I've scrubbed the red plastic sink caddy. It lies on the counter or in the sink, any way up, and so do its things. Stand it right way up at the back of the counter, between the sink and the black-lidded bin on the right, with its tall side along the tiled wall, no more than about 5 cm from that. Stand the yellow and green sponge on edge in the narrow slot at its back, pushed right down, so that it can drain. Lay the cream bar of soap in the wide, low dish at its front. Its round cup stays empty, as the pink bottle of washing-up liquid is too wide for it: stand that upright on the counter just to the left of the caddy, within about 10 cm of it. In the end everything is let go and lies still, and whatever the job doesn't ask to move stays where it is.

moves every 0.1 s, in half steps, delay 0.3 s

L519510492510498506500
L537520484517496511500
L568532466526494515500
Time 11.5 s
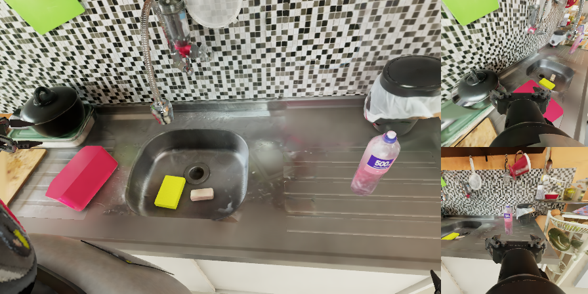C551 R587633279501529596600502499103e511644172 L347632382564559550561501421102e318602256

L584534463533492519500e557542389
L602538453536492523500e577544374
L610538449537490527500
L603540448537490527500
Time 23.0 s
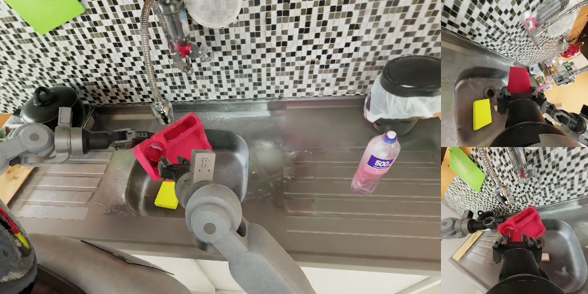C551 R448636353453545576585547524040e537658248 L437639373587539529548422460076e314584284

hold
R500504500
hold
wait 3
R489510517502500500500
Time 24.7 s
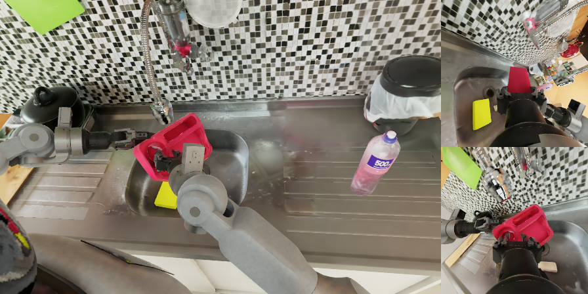C551 R442643365453544577585547525040e541653259 L437639373587539529548422459076e314585284

R500496500500500500487
R500498502500500500488
R500498502500500500488
hold
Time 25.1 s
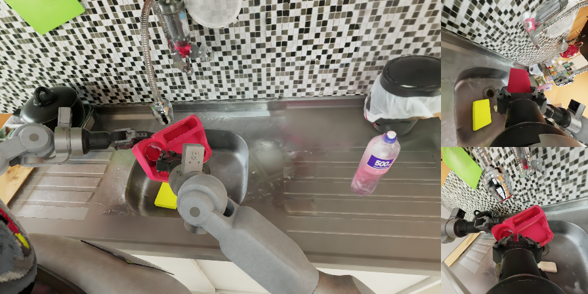C551 R441644364453544577585547525014e542652259 L437639373587539530548422459076e314585284

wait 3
L500500500500500500527
L500500500500500500527
L500500500500500500525
L500500502500500500510
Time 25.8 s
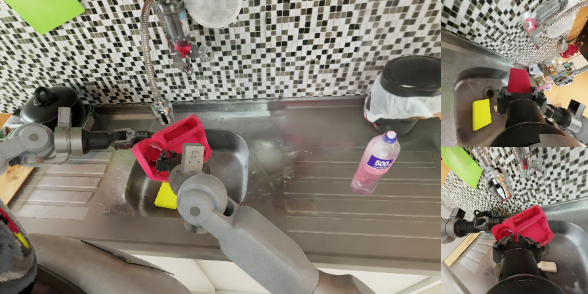C551 R441644364453544577585546525014e542652260 L437639373587538529548422459076e314585284

hold
hold
hold
hold
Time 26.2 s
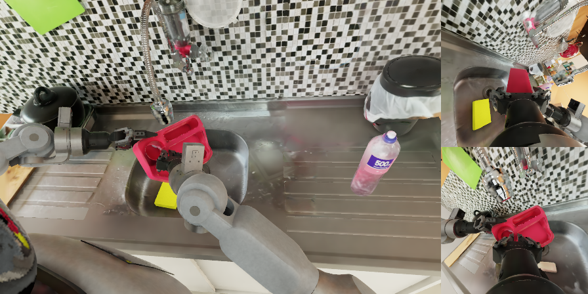C551 R442643365453544577585546525013e542652260 L437639373588539529548422459102e314585283

L487494497
L476490493
L459482491
L452478486
L468486493
L489496498e500488490
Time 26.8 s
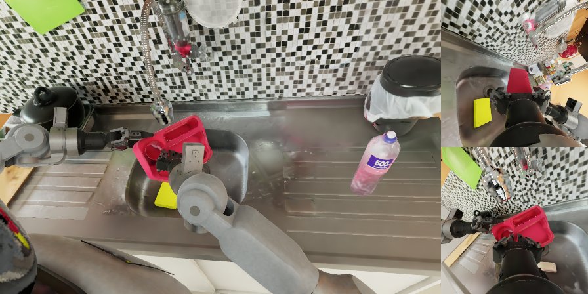C551 R442643365453544577585546525013e542652260 L434638371588538529547422460102e313585280

Le500488500
hold
hold
hold
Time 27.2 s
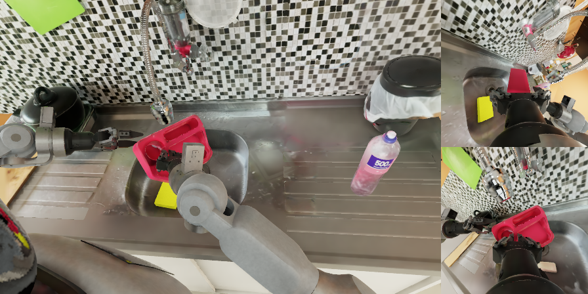C551 R442643365453544577585546525013e542652260 L429635370588538529548422459102e313585274

R526500515497504497490
R552500530494508493490
R585494549492514490490e540458534 L496520482503494503500
R601494558487518488490e551446544 L493540467508488507500
R615490567489520486490 L495566442510484508500
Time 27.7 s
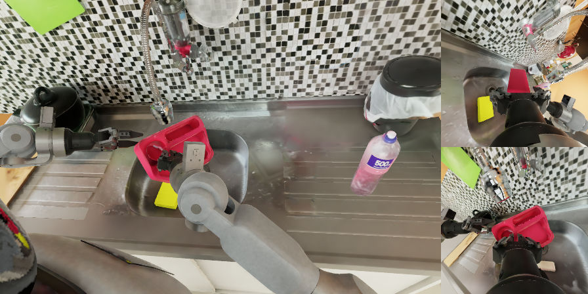C551 R444644366455546576586546523013e543651261 L428635370588539529548422459102e313584273

R615492565487520487490 L499576431512482510500
R618498562483520487490e539442538 L508588426511478514500
R618498562483520487490e546430541 L518594434509476514500e510520451
R624500563483522487490 L537588455505480513500e502542502
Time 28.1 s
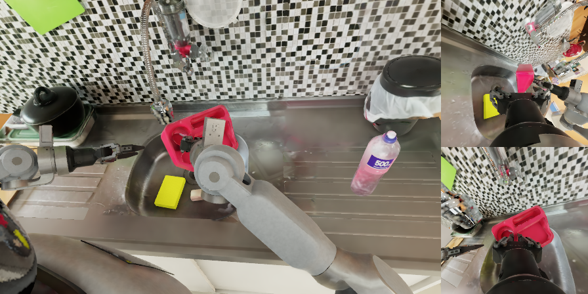C551 R463644376468557576591540509013e550643268 L426645364582540541556428459102e314584265

R619506556481522488490 L545580482503482514500
R622506553481524490490e530436532 L547572498500488518500
R620506553481524490490e532426534 L542570503495490522500
R628508551479524488490 L529558510493494524500
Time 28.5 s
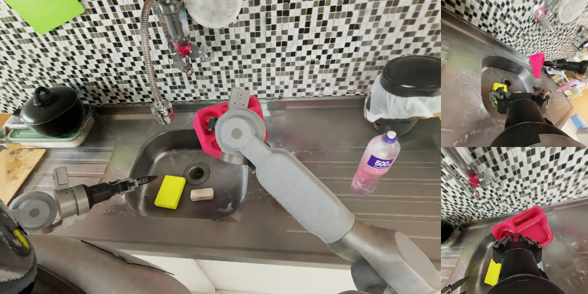C551 R486645387483569570594533491013e556631276 L429664355568546557571439465102e315587261

R625512548477524489490 L518554508490496527500
R623510545479524490490 L504544509486498530500
R620510543480524492490e508428535 L495534507487500532500
R622514541478524493490e506422538 L488526503487500532500
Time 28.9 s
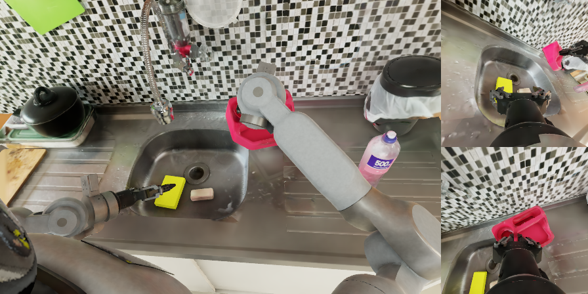C551 R509647396498580561593523472013e561619282 L435678357554559560583451473102e315593285

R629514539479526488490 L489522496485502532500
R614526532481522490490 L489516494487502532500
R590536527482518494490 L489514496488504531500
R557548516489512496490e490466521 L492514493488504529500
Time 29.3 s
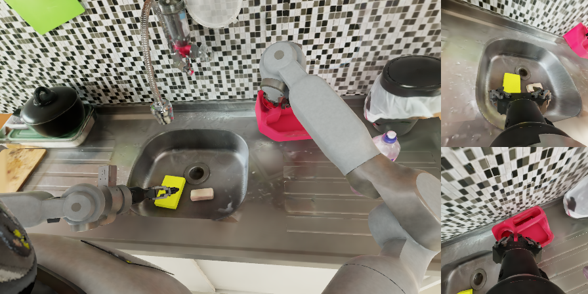C551 R532650404512587547588512454013e561608289 L432687357537577552593470479102e320600299

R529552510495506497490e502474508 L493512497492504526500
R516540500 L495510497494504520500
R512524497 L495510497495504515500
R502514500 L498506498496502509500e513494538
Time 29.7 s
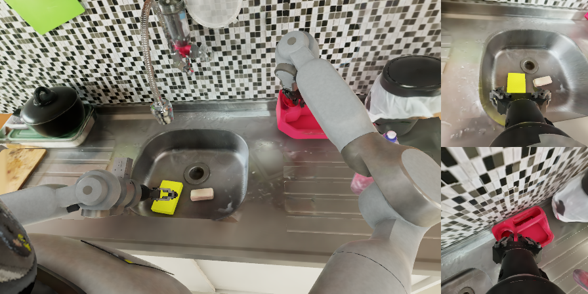C551 R546658409519591537583505445013e557602295 L429690356518588544597491478102e327618301

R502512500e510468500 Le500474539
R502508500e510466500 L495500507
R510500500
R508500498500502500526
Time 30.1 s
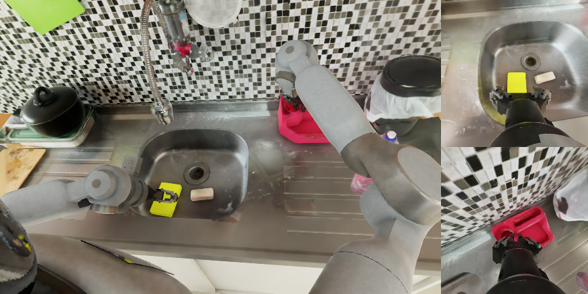C551 R547663409520591536583504444013e558601295 L428691355511591541597498477102e332623305

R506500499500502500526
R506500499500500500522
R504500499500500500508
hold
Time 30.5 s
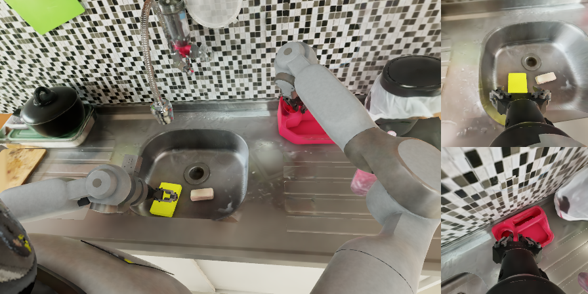C551 R547663409520591536583504444023e559598295 L428691355511591541597499476102e331621307

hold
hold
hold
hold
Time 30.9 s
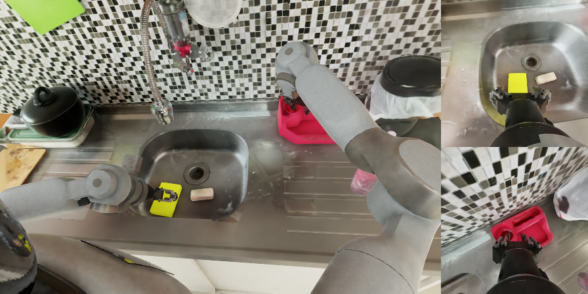C551 R548663409520591536583504444038e559598295 L428692355511591541597499476102e331621307

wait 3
L497508495492498502500
L493516487484498503500
L494528491487500505500
L495536497493500504500e503486522
L497534495e499478523
L494524499
L498514500
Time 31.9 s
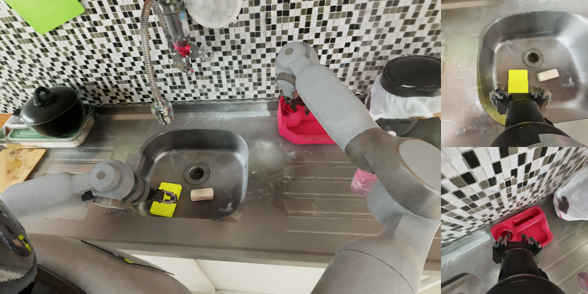C551 R548663409520591536583504444038e559597295 L427696353509594533597499477102e332622309

L498506500
L500502498500500500460
L500502498500500500460
L500502498500500500460
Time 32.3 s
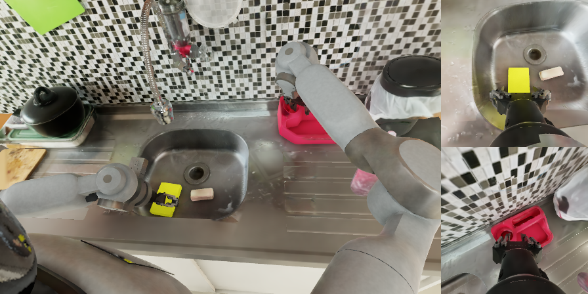C551 R548663409520591536583504444038e559597295 L427700353508594532597499477102e332620311

L500500498500500500460
L500500498500500500460
L500500498500500500460
L500500500500500500460
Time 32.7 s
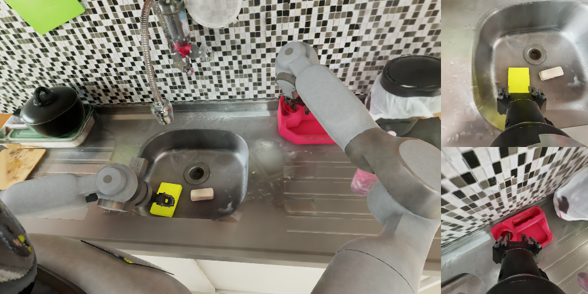C551 R548663409520591536583504444038e559597295 L427700353508594532597499477066e332620311

L502480502
L503458503
L522434526e512484536
L537420545e528492553
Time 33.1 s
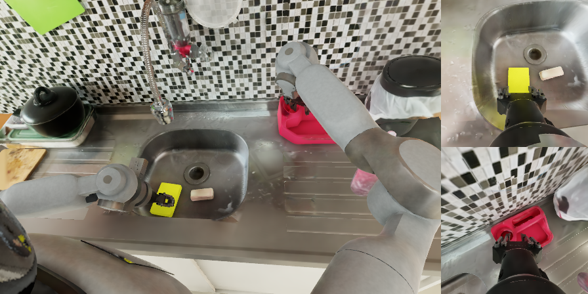C551 R548663409520591536583504444038e559597295 L426700352508595532597499478066e333619312

L526446535
L511482514
hold
hold
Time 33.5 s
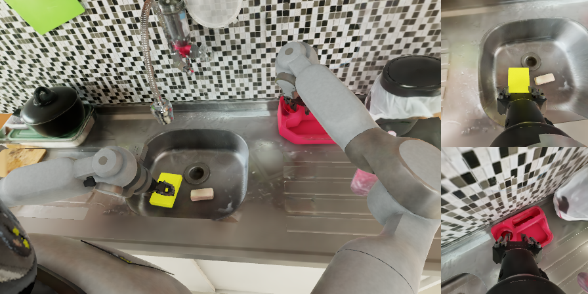C551 R548663409520591536583504444038e559597295 L430688357508595532597499478067e335618317

hold
L520494516509508494490
L539490530520516489490
Re505470503 L559480536531522491490
Re507462503 L576474536535524490490e518512515
R503474493 L594464536539526489490e529520520
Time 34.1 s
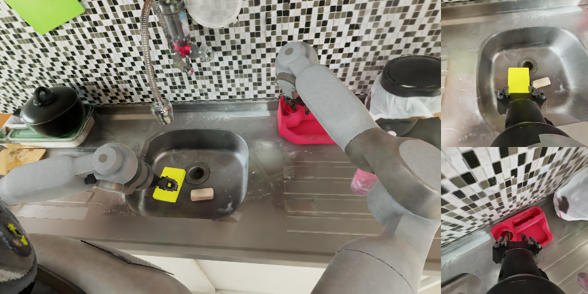C551 R548663409520591536583504444038e559597295 L434686360512592537596498474067e336618318

R490456484 L594458545543526492490
R476432477503500503513 L600456537541524493490
R467422470505500505513e530440479 L595456542542522495490
R456430469508500510532e533444472 L598454544540520497490
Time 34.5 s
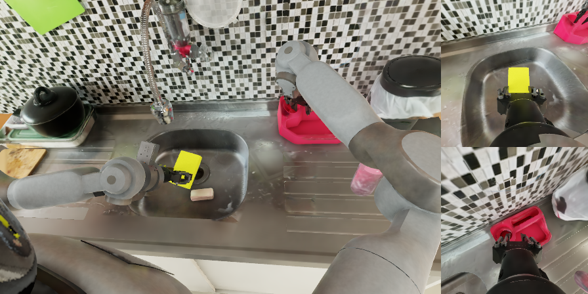C551 R548661407521591535583502444038e561592294 L449679370526578558590502457067e340622320

R456440469511502512526 L594454545540518497490
R452460468512504516539 L596452546540518497490
R444464471512502518527 L592458547541518499490
R431466466515502521525 L594460547541518499490
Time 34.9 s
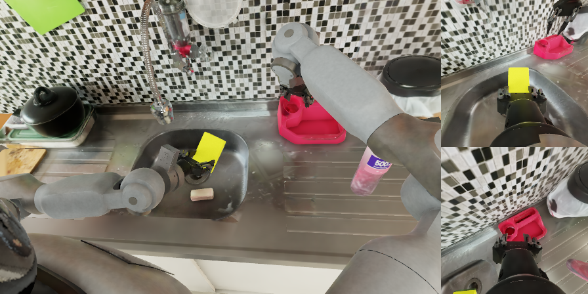C551 R542646402517590540582509443061e566585290 L470669379539556573583514446067e350630324

R420464462520504524513 L590466546539516502490
R413478460520502524507 L581478541535514502490
R413490460516502525500 L571486535531512501490
R427508465511502520500 L556498529523508503490
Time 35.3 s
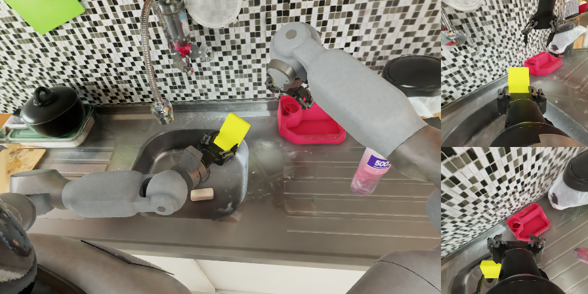C551 R532638397508587549577526442097e572586283 L490658388550531581575530442067e361634330

R441514472507500515500 L546502525519506502490
R464516483504498507500e502522491 L524502515511504502490
R484512491e499512496 L506504507
R490510494
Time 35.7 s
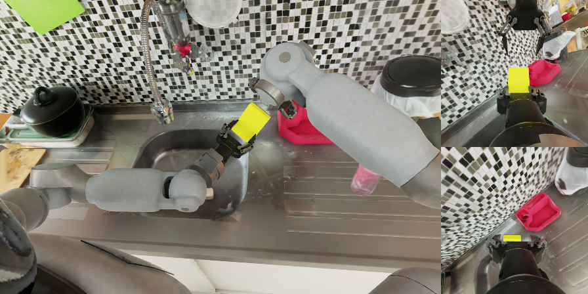C551 R518635391497581559571543444101e575590277 L504655394557515581570542443067e370635334

R490508494
R493508495
R493508495
R495508497
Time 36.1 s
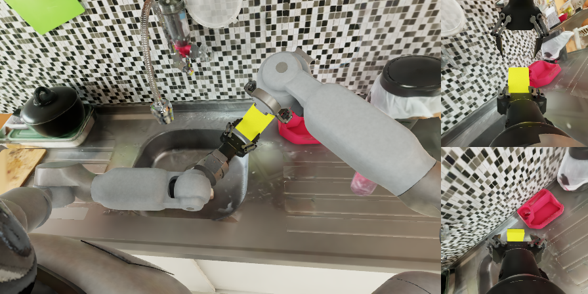C551 R515635390496579561570546445101e576593276 L506656395557513581569544443067e373635335

R497504497
hold
hold
hold
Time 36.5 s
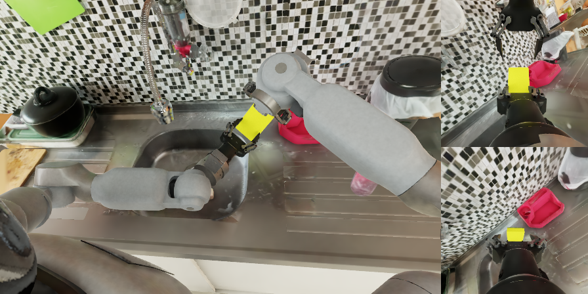C551 R515636389495580560570545445101e576593276 L506656395557513581569544443067e373635335

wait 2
R494520510
R487538517
R489552525
R496550530
R501538524
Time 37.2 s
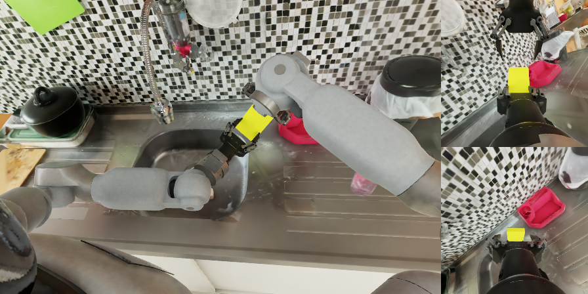C551 R514638390495580560570546446101e575593276 L506655395557513581569544443067e373635335

R500528518
R498514511e490516508
R499506504e493514506
R500500500500502500460
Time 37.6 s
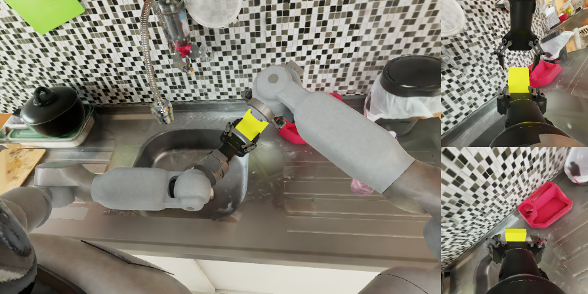C551 R513646395495580560570546445101e573596279 L506655395557513581569544443067e373635335

R500498502500502498460
R498500502500500500460
R498498500500500500460
R500500500500500500460
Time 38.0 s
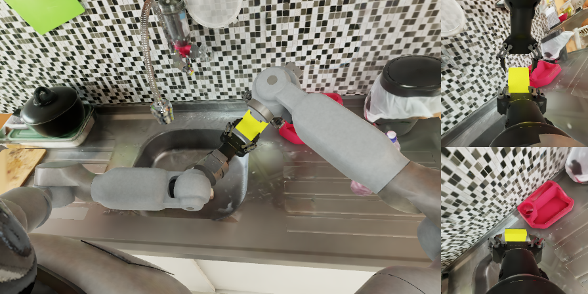C551 R513648396496580560570545445084e572598280 L506656395557513581569545443067e373635335

R500500500500500500460
R500500502500500500460
L500498500500500498536
L500498500500500498536
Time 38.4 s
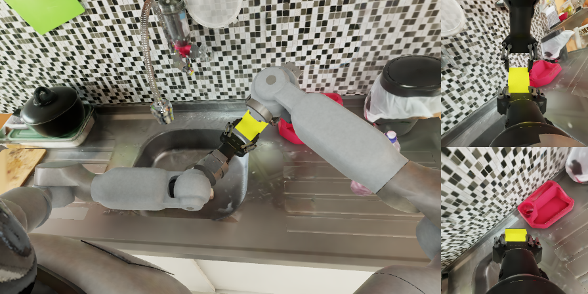C551 R513647396496580560570545445067e572598280 L506656395557513581569545444067e372635335

L500500498500500500532
L500502498500500500514
hold
hold
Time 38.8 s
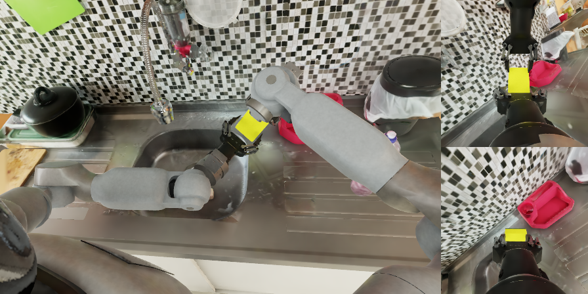C551 R513647396496580560570545445067e572598280 L506655395557513581570544444093e372635335

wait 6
R518486508 L485496479
R535472519 L470494457
R563450527506494490490 L444496434
R581440525512488481490 L424496425502502500500
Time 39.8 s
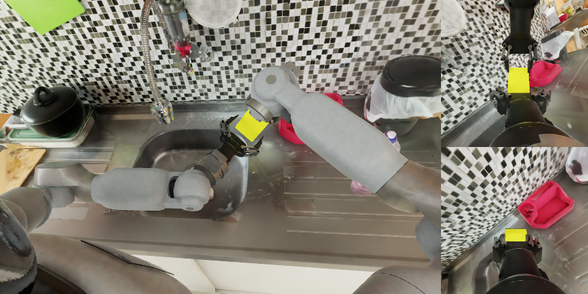C551 R513647396495580560570545445067e572598280 L506655395557513581570544444102e371635335

R597436522516482472490 L407498422502504498500
R600438519519476467490e529484455 L399502422502506498500e396466445
R604450524519474465490e525488457 L391502426e394456439
R601460529519476465490 L392502428
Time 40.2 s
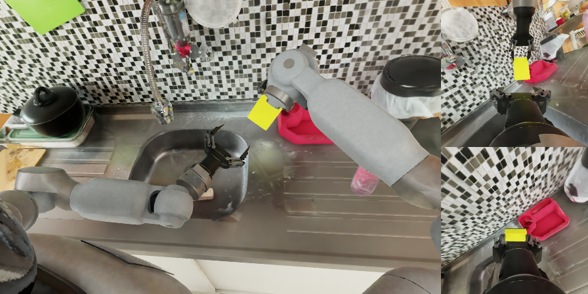C551 R525638401498577564578541453067e575593277 L492654383557511581570545445102e360632330

R598472534515478464490 L394494429
R594484536513480464490 L395500423
R582500537508484472490 L397500423e431418456
R570514531503486477490e502458502 L397498423e439414458
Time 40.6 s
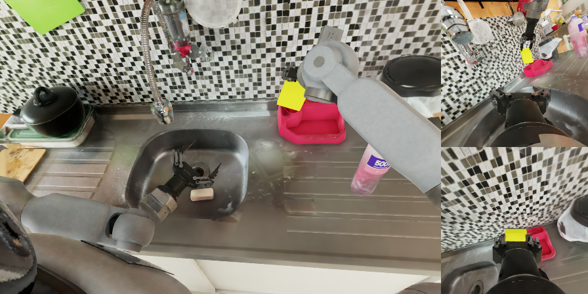C551 R544627407503567575594523476067e579590270 L470654369558509581569545444102e339621320

R555518527500490482490e499452506 L405496431496498501500
R550514524500494484490 L415496439495498503500
R526508515500496492490 L433496449495498503500
R511506504 L446496459
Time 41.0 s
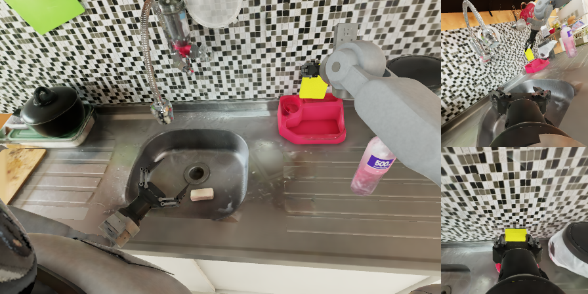C551 R558627414505561579599506489067e580585268 L448654354559510581569545444102e326604312

Re500474502 L472498475
Re500474502 L490504492
hold
hold
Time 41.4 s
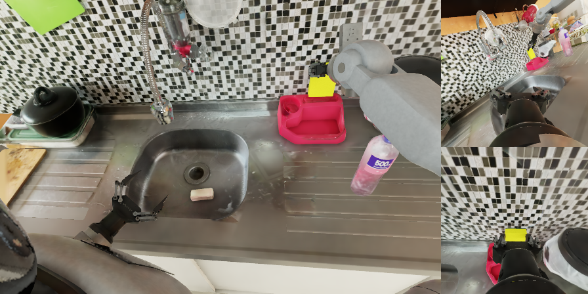C551 R562629417506561579600501492067e580582270 L435652345557512581570545444102e322592311

hold
hold
hold
hold
